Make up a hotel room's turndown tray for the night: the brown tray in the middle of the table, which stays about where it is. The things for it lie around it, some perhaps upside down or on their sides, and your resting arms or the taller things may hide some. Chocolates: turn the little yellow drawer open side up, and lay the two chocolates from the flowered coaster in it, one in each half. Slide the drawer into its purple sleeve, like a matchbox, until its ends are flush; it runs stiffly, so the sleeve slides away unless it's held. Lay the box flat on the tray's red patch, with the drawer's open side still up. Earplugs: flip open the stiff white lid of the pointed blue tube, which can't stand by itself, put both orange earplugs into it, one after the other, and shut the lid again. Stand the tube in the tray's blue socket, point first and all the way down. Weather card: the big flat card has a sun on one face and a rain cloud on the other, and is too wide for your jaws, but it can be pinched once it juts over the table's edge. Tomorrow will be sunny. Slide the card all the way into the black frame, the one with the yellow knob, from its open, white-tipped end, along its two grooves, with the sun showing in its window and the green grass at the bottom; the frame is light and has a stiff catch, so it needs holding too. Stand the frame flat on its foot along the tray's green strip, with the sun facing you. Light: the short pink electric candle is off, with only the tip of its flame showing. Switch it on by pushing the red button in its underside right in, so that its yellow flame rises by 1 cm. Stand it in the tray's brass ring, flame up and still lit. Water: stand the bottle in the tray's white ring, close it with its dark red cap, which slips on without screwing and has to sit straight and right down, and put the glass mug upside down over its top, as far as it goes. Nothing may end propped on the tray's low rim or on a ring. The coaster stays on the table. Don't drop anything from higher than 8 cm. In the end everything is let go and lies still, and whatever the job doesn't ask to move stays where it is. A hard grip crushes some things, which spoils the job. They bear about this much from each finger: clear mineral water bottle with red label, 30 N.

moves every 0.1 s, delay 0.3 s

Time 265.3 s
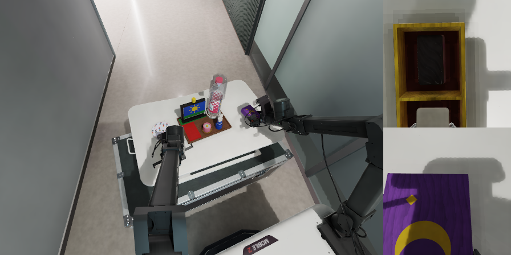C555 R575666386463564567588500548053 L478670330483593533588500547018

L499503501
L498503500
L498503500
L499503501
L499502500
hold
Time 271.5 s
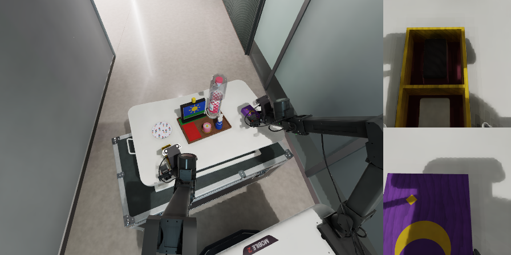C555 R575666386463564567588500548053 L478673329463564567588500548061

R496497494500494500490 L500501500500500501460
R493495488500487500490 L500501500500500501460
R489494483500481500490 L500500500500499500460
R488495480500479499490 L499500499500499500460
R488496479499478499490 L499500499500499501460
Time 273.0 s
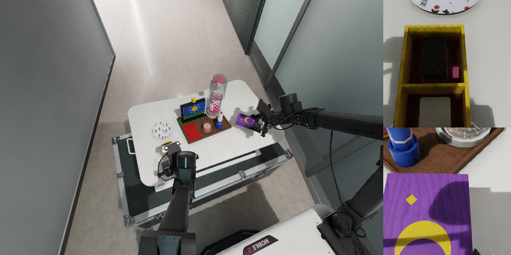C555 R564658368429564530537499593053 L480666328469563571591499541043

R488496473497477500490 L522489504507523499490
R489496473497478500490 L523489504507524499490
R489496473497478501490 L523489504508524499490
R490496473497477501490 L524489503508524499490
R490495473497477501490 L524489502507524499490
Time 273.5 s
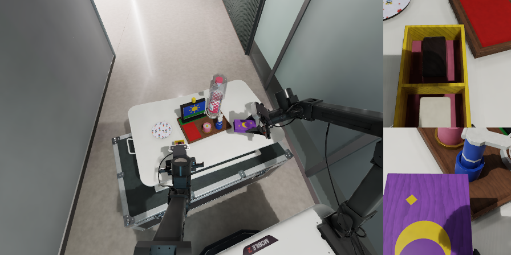C555 R559655359424565505505498600053 L489664329496559581600495509043

R491495473497479501490 L524490502507524499490
R491495474496480501490 L524492502507524499490
R495498482496488501490 L524490502507524499490
R498500488496495501490 L524489501507524499490
R499500493496498501490 L524491500507524499490
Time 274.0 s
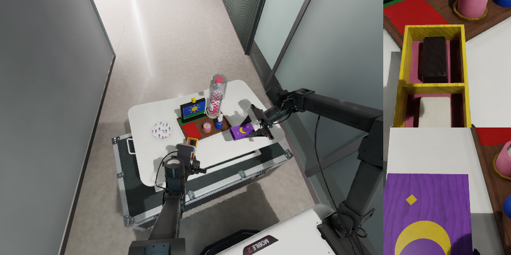C555 R554652351427566481472497596053 L498662329526551582596494474043

R499500494496499501490 L524493499506525499490
R499500494496499501490 L523493498506525499490
R499500494496499502490 L523492497506525499490
R499500495496499501490 L524493496506524498490
R499500497 L524493496506524498490
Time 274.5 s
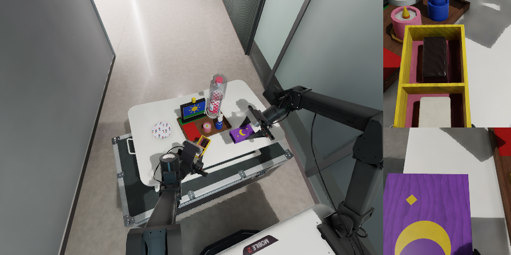C555 R554651348429566475465498594053 L507659331553544572582496442043

L523494497504519498490
L521495497503513498490
L518496498502509498490
L517495498501508498490
L513495499501506498490
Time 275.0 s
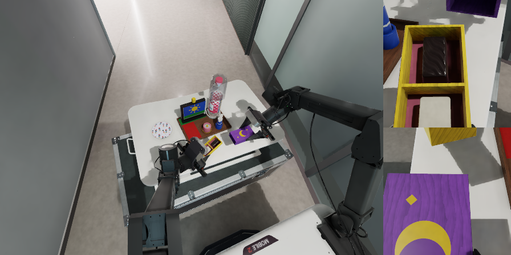C555 R553652347429564472465501593053 L514657331573538557561501421043

L512496499501504498490
L512497499500503498490
L512496500501503498490
L509496501
L506496501
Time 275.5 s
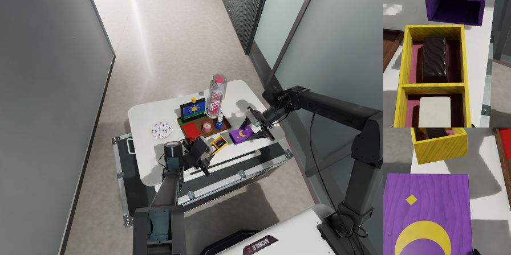C555 R553651347428564472464501593053 L519657332576538553556501417043

L504496501
L503496500
L503496499
L503496499
L503496499
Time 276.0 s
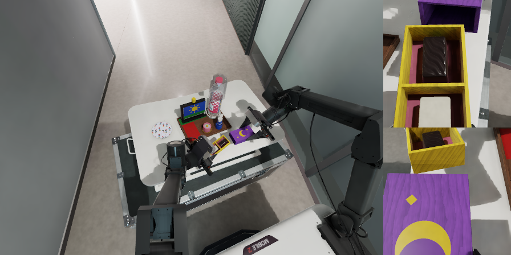C555 R553651347428564472464501593053 L522657332577537552556501417043

L503496499
L503497499
L502498499
hold
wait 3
L503500501
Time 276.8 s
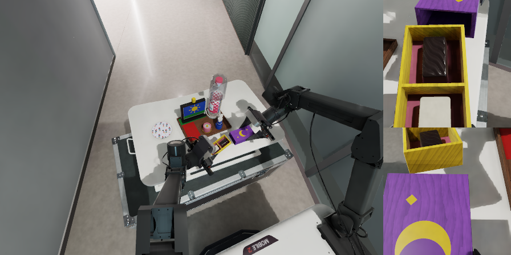C555 R553651347428564472464501593053 L522656332578536551555501416043

L506500501
L507501503499499499490
L506502504
L505502505
L506502505
L503502504
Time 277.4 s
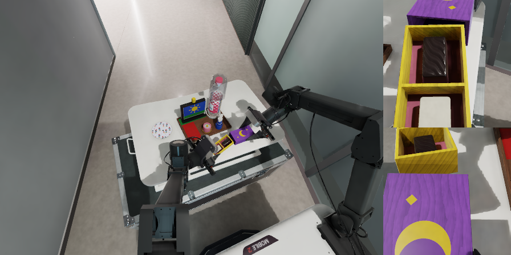C555 R553651347428564472464501593053 L525656332579535550554500416043

L500502503
L500503500
L501505498
L502506496
L502507495
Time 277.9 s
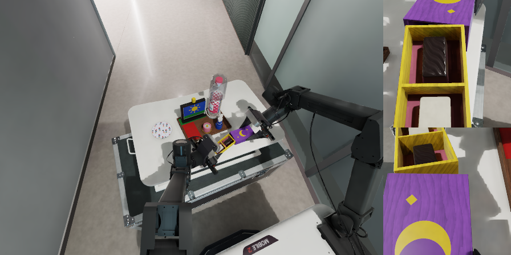C555 R553651347428564472465501594053 L527656333579535551554499416043

L502505496
R500499502 L502503497
R501499502 L502502499497502503490
R501499502 L501500500496504505490
L501499500495505507490
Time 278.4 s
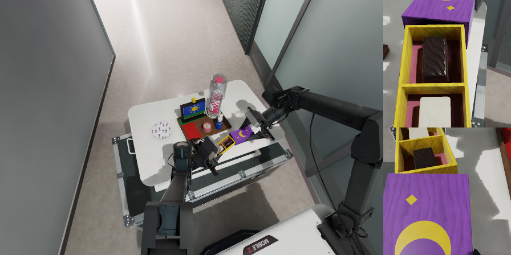C555 R553652346429564471464501593053 L527657332578535552555500417043

L501499499495505507490
L501499499495505507490
L501500499495505507490
L501500499496506507490
L502500500496506506490
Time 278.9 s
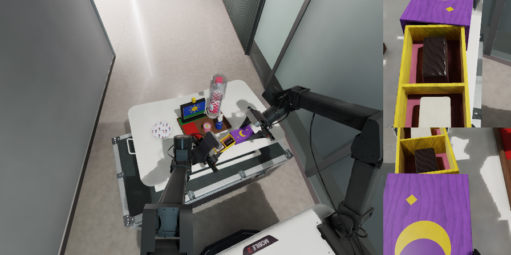C555 R553651347428564472464501593053 L527655334578543546551500414043

L502500500496505506490
L502500500496505506490
L502499500496504506490
L502499500496504506490
L501499500497504506490
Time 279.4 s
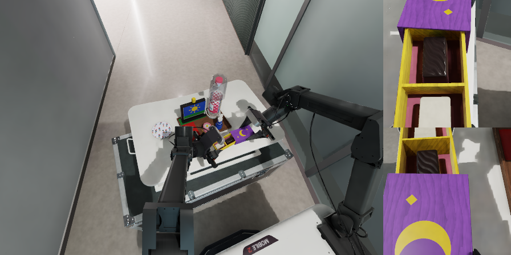C555 R553651347428564472464501593053 L527653336576552538544500410043

L500499500497505506490
L501499501497504506490
L503499501497504505490
L505500501498502503490
L506500501
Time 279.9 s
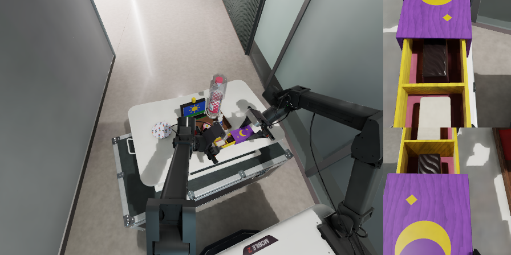C555 R553651347428564472464501593053 L528651337574560531538500408043

L506500501
L506500502
L506500502
L507500502
L505500502
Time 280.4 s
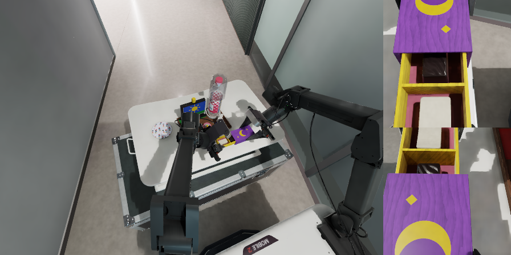C555 R554651347428564472464501593053 L531651338572563528536500407043

L502500501
hold
hold
hold
L500500500499500501514
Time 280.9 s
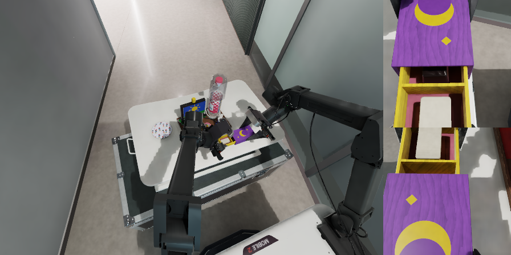C555 R554651347429564472464501593053 L533651339572563528536500407043

L500500500499500501511
L499500500500500500508
L499502498
L499502499
hold
L489501497
